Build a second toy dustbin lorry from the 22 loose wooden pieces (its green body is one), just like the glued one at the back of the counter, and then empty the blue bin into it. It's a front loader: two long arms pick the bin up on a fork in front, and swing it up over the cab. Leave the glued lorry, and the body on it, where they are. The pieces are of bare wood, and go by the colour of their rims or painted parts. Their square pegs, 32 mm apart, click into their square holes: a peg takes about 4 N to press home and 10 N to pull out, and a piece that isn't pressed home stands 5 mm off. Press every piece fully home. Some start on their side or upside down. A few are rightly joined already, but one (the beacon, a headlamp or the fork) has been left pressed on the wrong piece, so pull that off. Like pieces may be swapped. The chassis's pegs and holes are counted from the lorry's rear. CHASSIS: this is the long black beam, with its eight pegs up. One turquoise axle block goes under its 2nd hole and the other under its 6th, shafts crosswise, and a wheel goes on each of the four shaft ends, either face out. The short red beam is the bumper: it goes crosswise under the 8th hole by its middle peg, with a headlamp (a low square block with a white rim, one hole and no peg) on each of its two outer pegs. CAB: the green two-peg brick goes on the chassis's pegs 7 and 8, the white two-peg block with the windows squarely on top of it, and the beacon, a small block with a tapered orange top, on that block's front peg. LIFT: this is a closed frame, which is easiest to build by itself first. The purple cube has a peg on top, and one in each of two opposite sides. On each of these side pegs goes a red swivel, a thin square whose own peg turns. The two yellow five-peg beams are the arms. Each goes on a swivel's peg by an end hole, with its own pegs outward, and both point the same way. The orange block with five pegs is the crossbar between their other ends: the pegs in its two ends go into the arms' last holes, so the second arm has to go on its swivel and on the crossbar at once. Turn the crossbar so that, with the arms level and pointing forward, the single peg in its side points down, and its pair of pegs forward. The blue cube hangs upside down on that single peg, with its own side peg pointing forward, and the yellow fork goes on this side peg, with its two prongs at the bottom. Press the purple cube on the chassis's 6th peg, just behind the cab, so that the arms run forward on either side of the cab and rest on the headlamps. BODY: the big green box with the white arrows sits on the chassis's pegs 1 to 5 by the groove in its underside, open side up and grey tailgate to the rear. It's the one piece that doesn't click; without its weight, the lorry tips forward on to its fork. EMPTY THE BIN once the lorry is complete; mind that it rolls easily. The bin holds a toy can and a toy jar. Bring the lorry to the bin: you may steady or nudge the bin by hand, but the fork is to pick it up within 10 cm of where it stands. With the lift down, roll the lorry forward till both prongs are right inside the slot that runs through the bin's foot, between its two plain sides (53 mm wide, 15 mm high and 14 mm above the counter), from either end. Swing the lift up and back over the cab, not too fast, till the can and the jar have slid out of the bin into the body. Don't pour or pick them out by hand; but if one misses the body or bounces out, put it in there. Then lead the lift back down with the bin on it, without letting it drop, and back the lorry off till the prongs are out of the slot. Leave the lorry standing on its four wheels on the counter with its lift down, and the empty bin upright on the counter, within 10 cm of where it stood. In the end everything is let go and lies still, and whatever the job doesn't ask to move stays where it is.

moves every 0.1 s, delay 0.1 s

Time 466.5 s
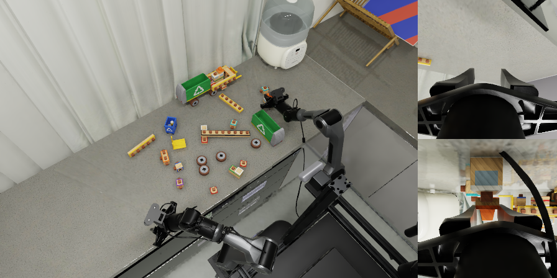C558 R583806515461536585409500458030 L454771327437575521468500405041

R502503498498495500490
R502505498498496499490
R501505498498498499490
R502504498
R502504498
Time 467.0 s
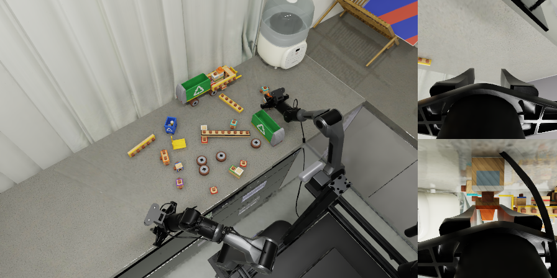C558 R583806515458535583411500455030 L454771327437575521468500405041

R502505498
R502504498
R502504498
R502504498
R502504498
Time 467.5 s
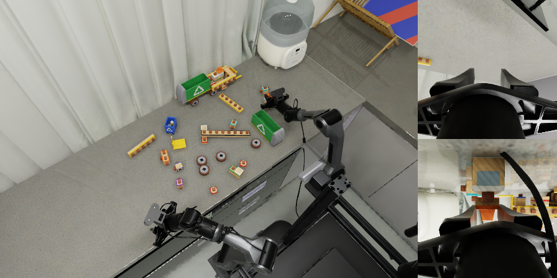C558 R583806515457535583411500454030 L454771327437575521468500405041

R502504498
R502504498
R501504498
R501503499
R501503499
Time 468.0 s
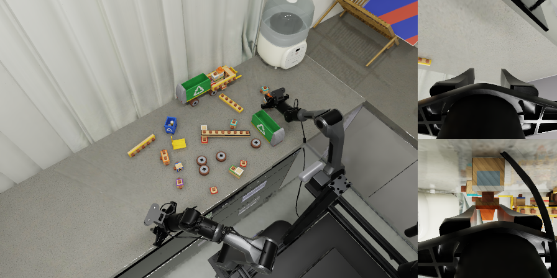C558 R583806515457536583411500454030 L454771327437575521468500405041

R500503499
R500503499
R500503499
R500503499
R500503499
R500502499
R500502499
R500502500
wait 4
R501513496496497498490
R502525493492495497490
R504532490489493495490
R506537488488492493490
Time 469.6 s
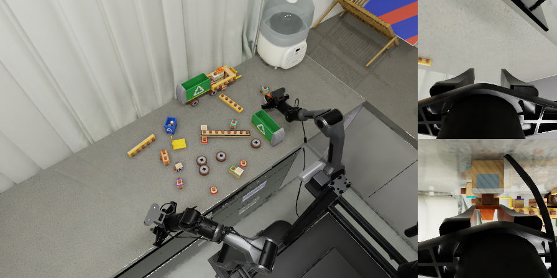C558 R583807514454538580413499451030 L454771327437575521468500405041

R506535489488498497490
R506534489487504500490
R503534489487507495490
R500533488487508489490
R501534488492509491490
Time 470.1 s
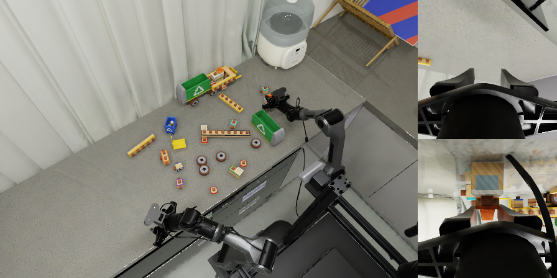C558 R583807514457540581411499454030 L454771327437575521468500405041

R502533488497509497490
R504534488494502498490
R503533489489495496490
R503534490487492495490
R504534490488491495490
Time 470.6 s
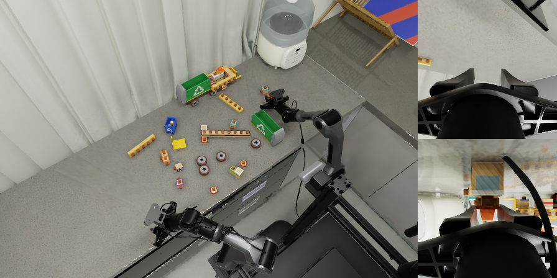C558 R583807514460538583410499457030 L454771327437575521468500405041

R502521494494495497490
R500508499499499499490
R499505501501500500490
R499500502503500501490
R499501502
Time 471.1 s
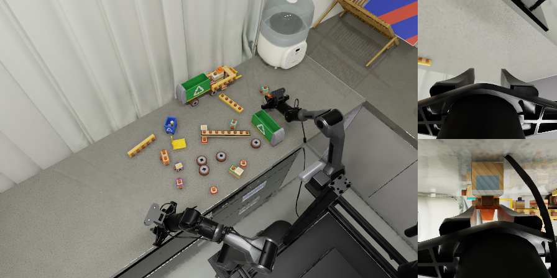C558 R583807514457538582411499454030 L454771327437575521468500405041

R499501502
R499501502
R499501502
R499501503
R499502503
R499501502
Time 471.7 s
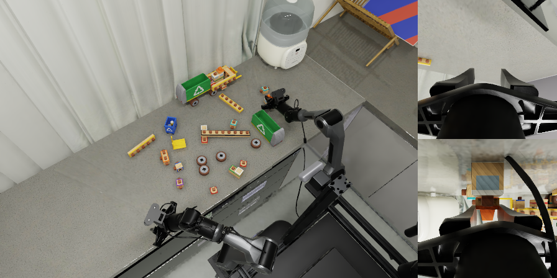C558 R583807514457537582411500454030 L454771327437575521468500405041

R499501502
R499501502
R499501501
hold
hold
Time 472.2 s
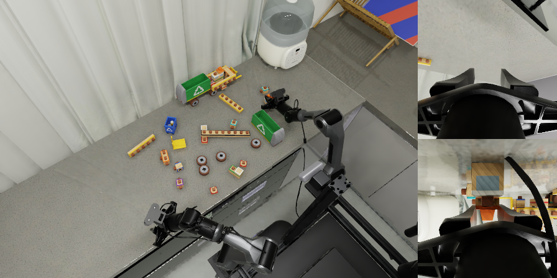C558 R583807514457537583411500454030 L454771327437575521468500405041

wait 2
R500495501
R500488501
R500483501
R500478500
R500478500
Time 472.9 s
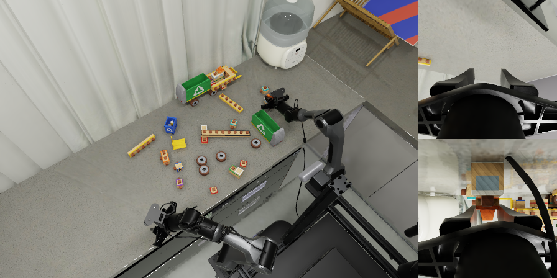C558 R583807514457539582411500454030 L454771327437575521468500405041

R500479501
R499479502503501502490
R499479502504501502490
R499479502504501502490
R499479502504500502490
